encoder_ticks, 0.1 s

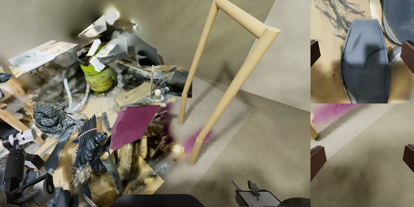R joints 52 -81 -85 -115 10 31 0, 319 -411 227, 74 -1 -68, -1 -100 0, 74. L joints -104 -86 61 -72 9 92 -142, 429 716 91, -14 2 -99, 16 99 0, 73. Torso joints 169. Base. Camera 137 -1 1024, 66 0 -75, -1 -100 -1
2643,1127,1079,735,2160,2399,2053,74,870,1066,2739,1225,2145,3100,435,73,169,0,0,2048

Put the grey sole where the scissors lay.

2643,1127,1079,735,2160,2399,2053,74,875,1074,2740,1266,2126,3043,445,74,169,0,0,2048
